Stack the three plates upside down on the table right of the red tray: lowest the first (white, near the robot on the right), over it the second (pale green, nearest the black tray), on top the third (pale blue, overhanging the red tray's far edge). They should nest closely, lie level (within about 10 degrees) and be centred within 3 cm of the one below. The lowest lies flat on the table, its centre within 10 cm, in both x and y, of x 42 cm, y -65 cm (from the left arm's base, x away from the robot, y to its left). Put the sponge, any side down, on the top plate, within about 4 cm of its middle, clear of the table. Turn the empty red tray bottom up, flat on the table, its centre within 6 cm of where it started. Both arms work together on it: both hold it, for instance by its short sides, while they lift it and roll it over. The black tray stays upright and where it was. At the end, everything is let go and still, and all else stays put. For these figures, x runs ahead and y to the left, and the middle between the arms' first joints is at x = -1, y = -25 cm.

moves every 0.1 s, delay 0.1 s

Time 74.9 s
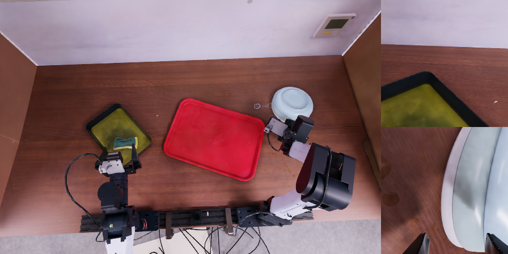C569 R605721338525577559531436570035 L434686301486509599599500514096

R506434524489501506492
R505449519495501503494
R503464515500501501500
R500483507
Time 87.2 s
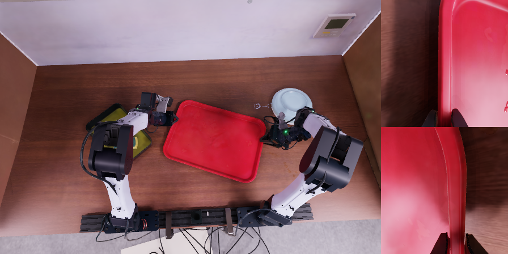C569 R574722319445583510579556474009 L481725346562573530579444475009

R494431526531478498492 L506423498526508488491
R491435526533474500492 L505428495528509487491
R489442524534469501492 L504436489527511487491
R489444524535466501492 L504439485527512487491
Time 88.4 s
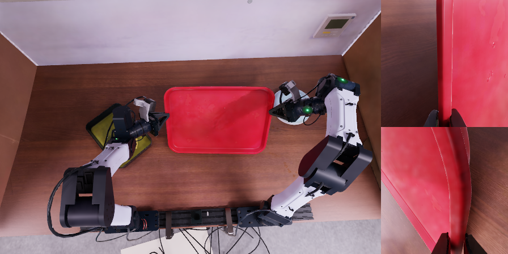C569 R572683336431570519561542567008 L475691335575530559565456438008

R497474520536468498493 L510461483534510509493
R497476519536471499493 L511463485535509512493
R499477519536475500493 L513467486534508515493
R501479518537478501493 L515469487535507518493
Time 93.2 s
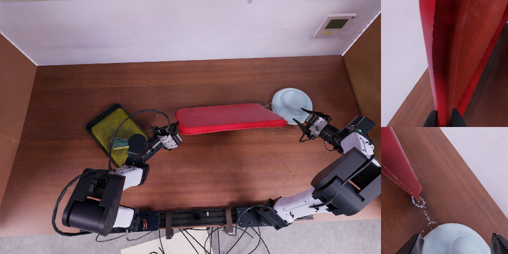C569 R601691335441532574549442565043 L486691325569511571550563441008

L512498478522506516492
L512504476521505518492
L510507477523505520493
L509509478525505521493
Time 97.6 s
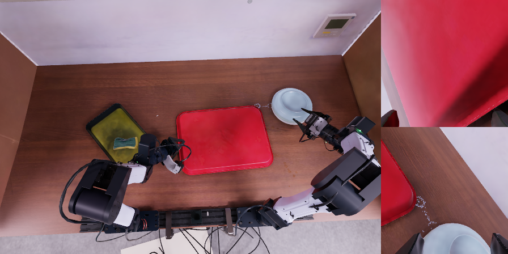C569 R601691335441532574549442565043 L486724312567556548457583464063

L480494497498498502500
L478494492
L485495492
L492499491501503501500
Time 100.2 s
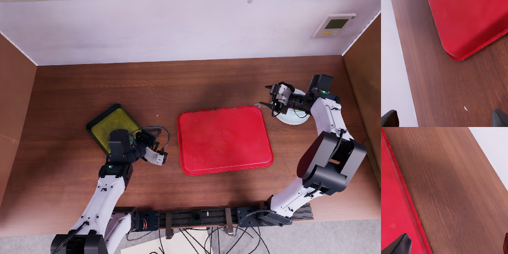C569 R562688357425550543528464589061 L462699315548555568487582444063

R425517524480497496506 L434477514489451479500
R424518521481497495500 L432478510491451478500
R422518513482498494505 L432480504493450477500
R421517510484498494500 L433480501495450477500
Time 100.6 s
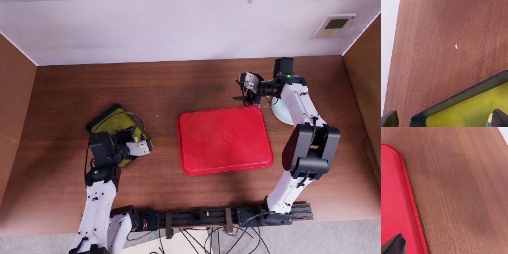C569 R535690363424559527517478596068 L441696316523558578534570438063

R420517503485499493500 L434480495497450477500
R420517500487500493500 L434480491499450478500
R420518494488500492500 L435480486501449478500
R421518490488501492500 L436480483503449479500
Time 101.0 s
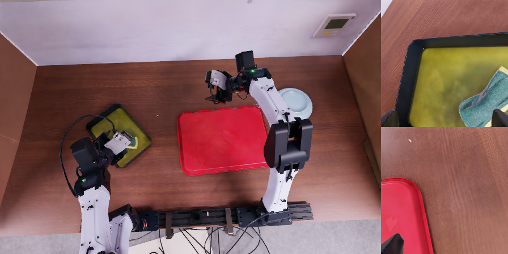C569 R510692361427566517510486598069 L425695312499561579571556457063

R422518484489501492506 L438479477506449479500
R423518481490502492506 L440479473508449480500
R425518476492502492500 L443478468510449481500
R426519472493502492500 L446478465511449482500
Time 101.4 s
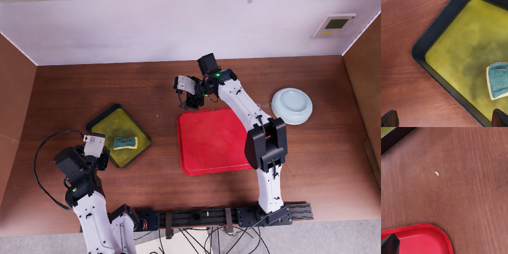C569 R483694354431572508505494600074 L407693303473564572593537501063

R429520468494502493500 L449478461513448484500
R431520465494503493500 L451478458514447485500
R434521462495503493500 L456478453516447487500
R436521460496503494500 L458478451517447488500
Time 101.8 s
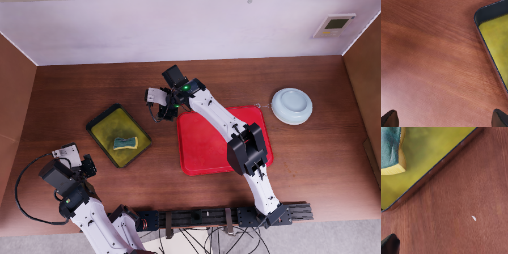C569 R460697341435576502502498600074 L393691289452566557584517551063

R439524458496503494500 L469479463514459493500
R442526457496503494500 L477481476510471496500
R448531460497504494500 L485483488506483500500
R453534463498504495500 L487483494504490502500
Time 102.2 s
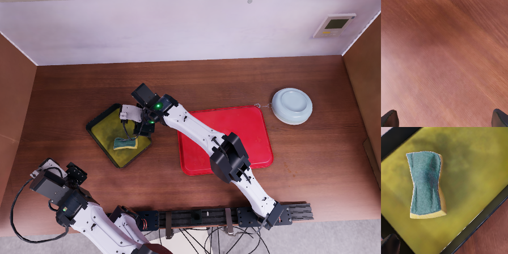C569 R437701323439579499499501600074 L385690278440567543559501581063

R467533478498504496500 L489483497503493503500
R477530492499504498500 L490483498502495504500
R487521501500504499500 L491483499502496504500
R492514505501504499500 L491483499501496504500
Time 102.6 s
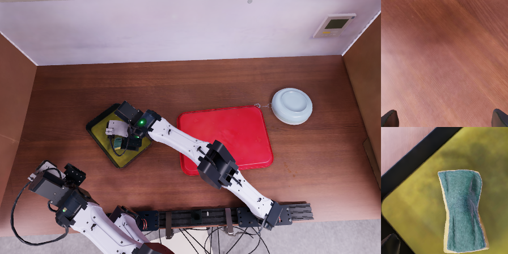C569 R430708315442581497500503600074 L385690277439567542557500582063

R493510504 L492487499501497503500
R493509504 L495493499
R493510504 L498497499
R493510503 L499498500
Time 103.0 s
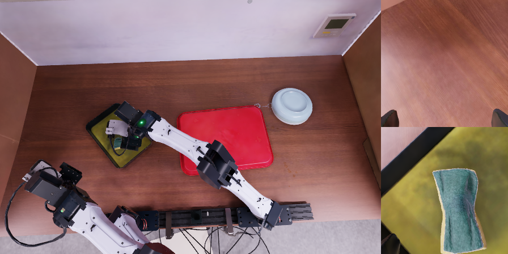C569 R430708316442582499502502600074 L383686277436564541554500584063

R496510502
R497508500
R497502500
R497499499
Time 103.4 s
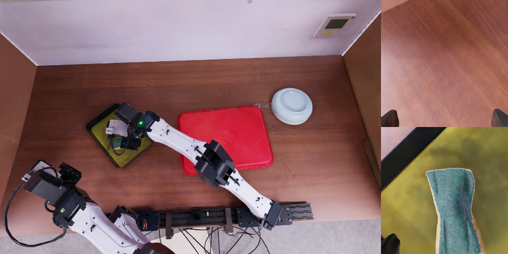C569 R429711317443582500504502600074 L383685277435564541554500584063

R498498499
R499499498
R499500498
R499500498
hold
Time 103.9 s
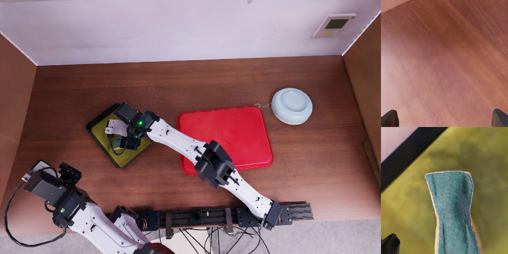C569 R429711317442582500504502600074 L383685277435564541554500584063

hold
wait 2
R498514501500496501500
R495529502500493501500
R494541500499494499495
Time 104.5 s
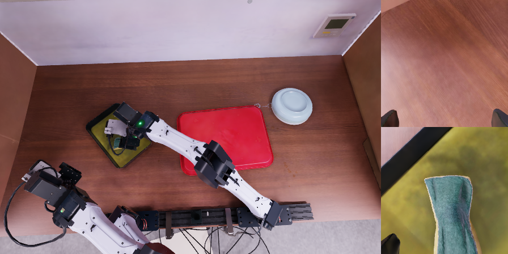C569 R427712318440580501502500600074 L383685277435564541554500584063

R495547499498495498495
R494536499498497499494
R493522499499497501494
R493510499500498502495
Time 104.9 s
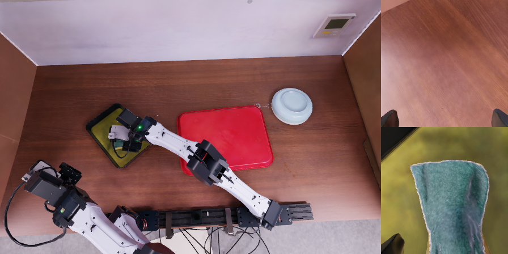C569 R426727318443582498500502600066 L383685277435564541554500584063

R494506498500498502500
R496503497499498501494
R498503497499498501495
R499502497499498501494
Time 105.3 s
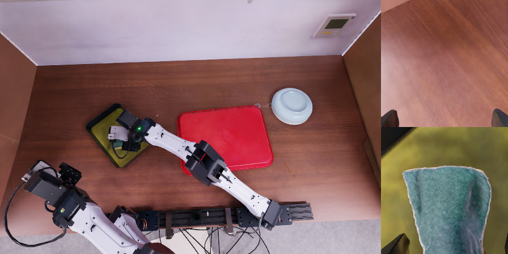C569 R424728318442582499500502600060 L383685277435564541554500584063

R500502497499498500494
R501503497499498500494
R501503497499498500494
R501503498499498500494
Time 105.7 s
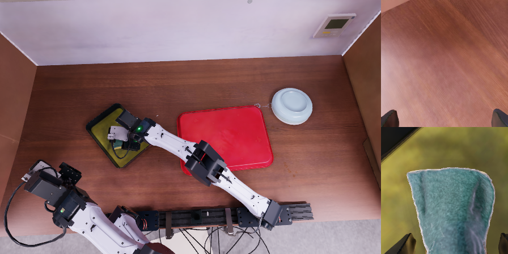C569 R424728318442581498499502600051 L383685277435564541554500584063

R501503498
R501503498
R501502499
R501502500
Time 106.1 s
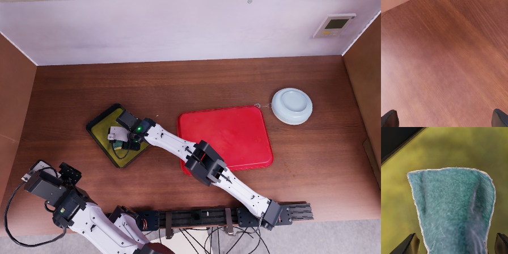C569 R424728317441581497498502600048 L383685277435564541554500584063

R501502500
R501502500500501499495
R501502500500501499495
R501502500499501499494
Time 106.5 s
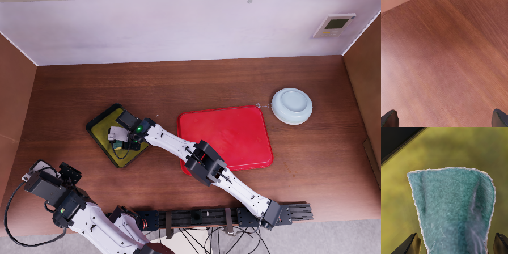C569 R424728317441581497497502600046 L383685277435564541554500584063

R501501500500501499495
R501501500500501499495
R501501500500500499507
hold
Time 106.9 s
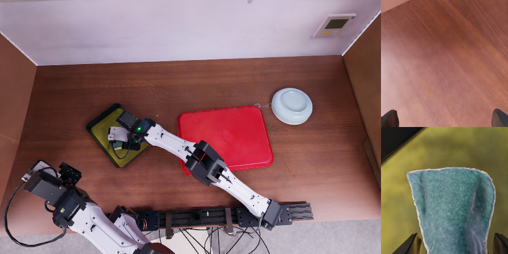C569 R424728317441581497497502600045 L383685277435564541554500584063

hold
hold
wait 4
R499494501501500501500
R499487502501501502500
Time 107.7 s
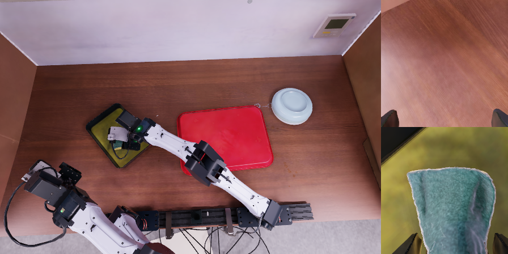C569 R424728317442581497497502600045 L383685277435564541554500584063

R498465504503501505500
R498444506505501507500
R516434526505507507500
R532425546505513507500
R549428566504520506500
R563439581504525505500
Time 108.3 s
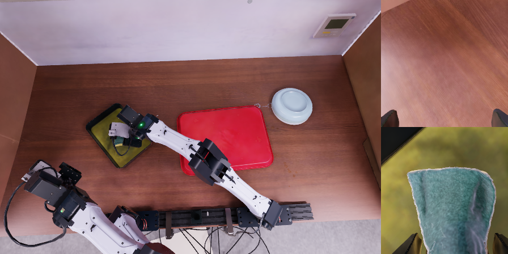C569 R430717325440580503505501600045 L383685277435564541554500584063

R572454579502527503500
R573463571502527502500
R572464563502526503500
R572461561503525504500
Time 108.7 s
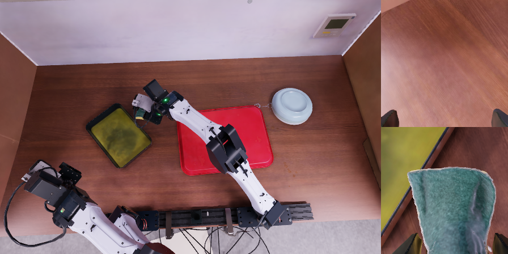C569 R455715350446582518534502594045 L383685277435564541554500584063

R576458558504526504500
R580458556505526504500
R583460550505527503500
R585462545505527503500
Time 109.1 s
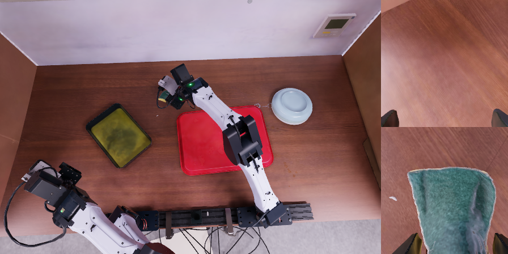C569 R481712368454583531558502581045 L383685277435564541554500584063

R588464539505527503500
R590464535505527503500
R593465529506527502500
R594464525506527502500
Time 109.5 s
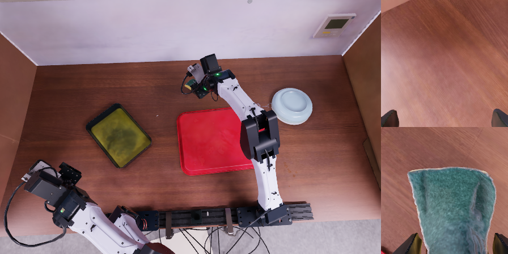C569 R511711380465584541579503562045 L383685277435564541554500584063

R595465518506527502500
R596466514506527502500
R596467507506528501500
R596468502507528501500
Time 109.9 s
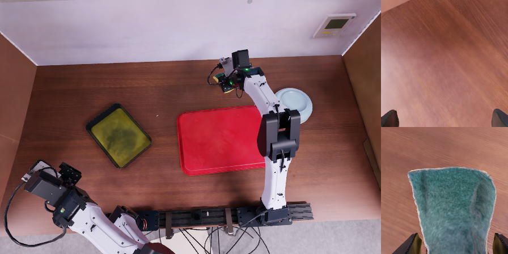C569 R543710384478585549593503537045 L383685277435564541554500584063

R595468495507528500500
R596469490506528500500
R594470484506528500500
R593471480507528499500
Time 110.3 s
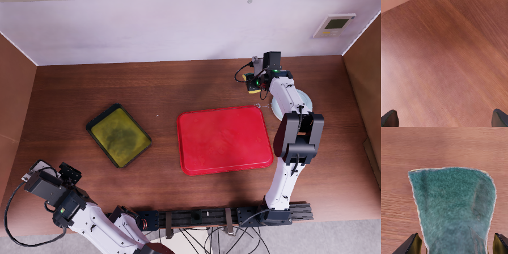C569 R574709381493585552600503508045 L383685277435564541554500584063

R590473473507528499500
R587475468507528498500
R581478465506527498500
R575482463506526498500
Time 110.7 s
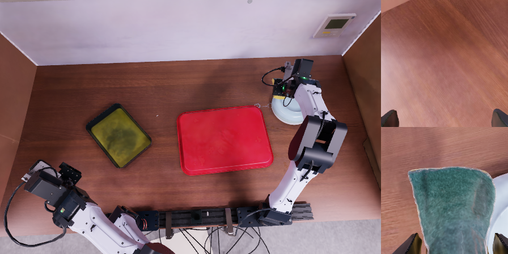C569 R603709372509585552598502479045 L383685277435564541554500584063

R552483472506519498500
R532484481506513498500
R515480492507507498500
R506476497507503498500
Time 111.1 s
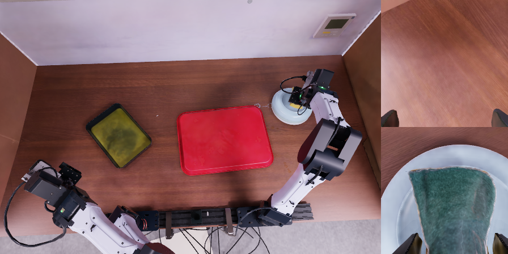C569 R616713364517585549593502464045 L383685277435564541554500584063

R504474499507502497500
R503473500507502497500
R503473499507502497500
R503473499506502497500
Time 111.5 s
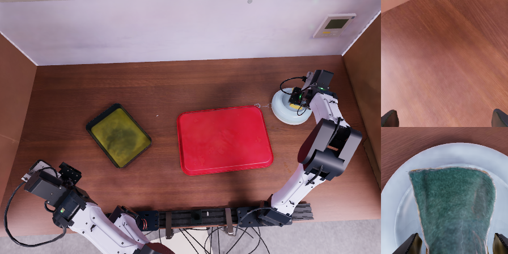C569 R616712364518585550593502463045 L383685277435564541554500584063

R503476500506502498500
R502483501504501498500
R501494500
hold
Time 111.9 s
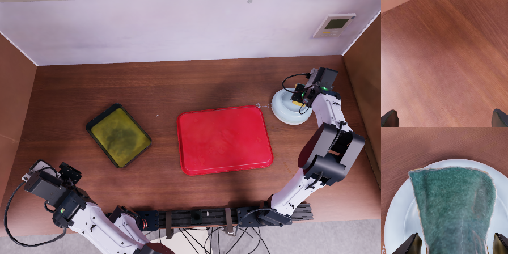C569 R616705365520581554593502463045 L383685277435564541554500584063

R500502499
hold
hold
R503513502
R506525505500501500500
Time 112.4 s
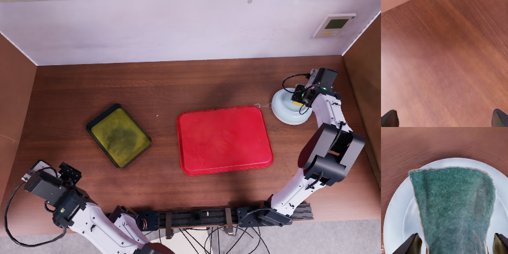C569 R617706365521581555593502462045 L383685277435564541554500584063

R506533503
R504541500496501502500
R502542496494501503500
R502537496494501503500
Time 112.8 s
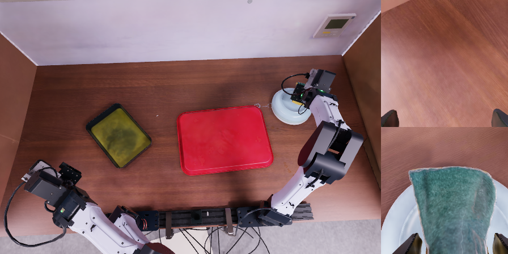C569 R618710367522579557593502462045 L383685277435564541554500584063

R502528497495501502500
R502524497496500502500
R502523497496500502520
R502523497496500502520
